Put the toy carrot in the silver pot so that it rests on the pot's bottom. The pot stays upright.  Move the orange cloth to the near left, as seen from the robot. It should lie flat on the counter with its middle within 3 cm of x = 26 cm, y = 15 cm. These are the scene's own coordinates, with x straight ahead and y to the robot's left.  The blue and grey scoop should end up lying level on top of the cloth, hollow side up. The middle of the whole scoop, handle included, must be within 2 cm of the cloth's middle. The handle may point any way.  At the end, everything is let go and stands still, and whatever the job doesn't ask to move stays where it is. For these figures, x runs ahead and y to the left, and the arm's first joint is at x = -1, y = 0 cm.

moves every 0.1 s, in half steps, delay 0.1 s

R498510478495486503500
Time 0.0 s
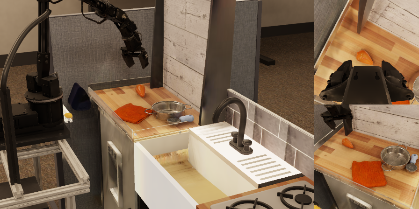C522 R484607609529593522422510562050

R495520461489472504500
R493534422483458510500
R492542397478444513500
R493546383476440514500
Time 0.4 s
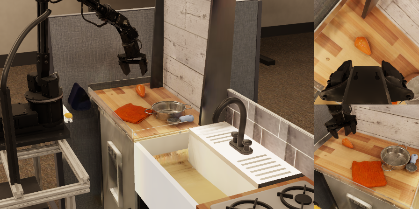C522 R482612599519596519407511536050

R494548380474440515500
R495546386474442515500
R493544395474444515500
R494538424483464510500
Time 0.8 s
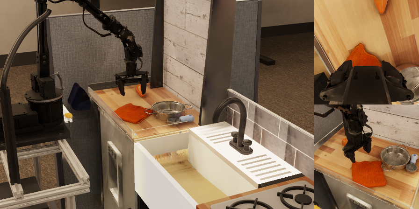C522 R481621578504600507401504489050

R495534449490484506500
R497524476495492503500
R499512491
R501506497
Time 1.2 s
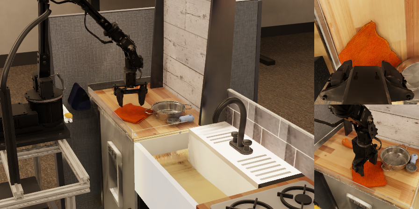C522 R480625569499600502403499478050

R499506498
R499506498
R500506500
R501506497
R499504498
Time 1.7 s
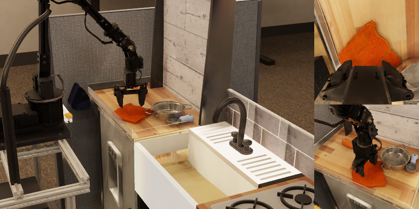C522 R480625569499600501403499477050

hold
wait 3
R500506500
R500512500
R500512500
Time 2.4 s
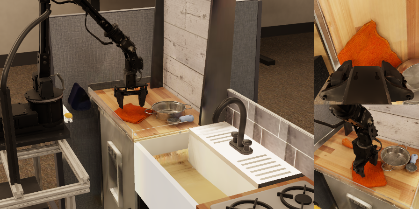C522 R480626569499600501403499477050

R500512500
R498514501
R498512501
R499512498
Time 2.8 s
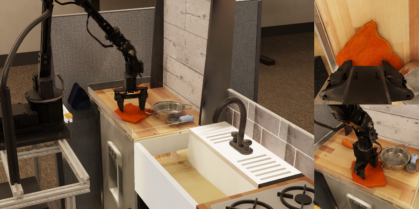C522 R480629569499600501403499477050

R500512500
R498510501
R498512501
R497514499
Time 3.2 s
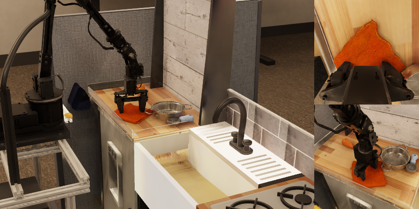C522 R480631569499600501403499477050

R498512501
R500500500
hold
hold
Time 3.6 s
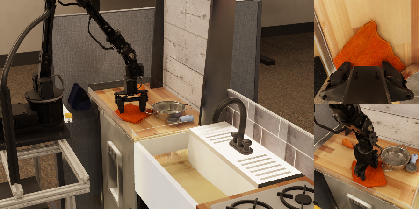C522 R480631569500600501403500476050

R497504499
hold
R490504518500502500500
R483502534500506500500
R476502549500510500500
R467502566500510500500
R464502575500508500500
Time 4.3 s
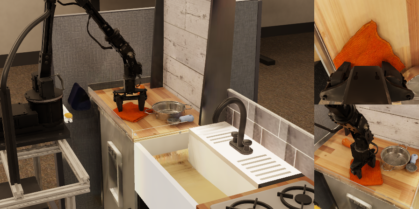C522 R479631571500600501401500483050

R463504574499510503500
R464504573499510503500
R466502572500510500500
R464504573500510500500
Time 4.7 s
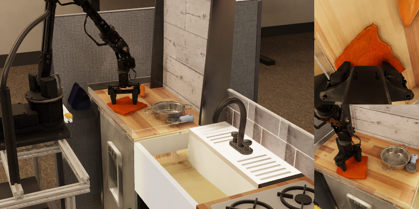C522 R474631584501600501400501493050

R465504570499508503500
R465504570499508503500
R465504570498510501500
R470504555498508501500
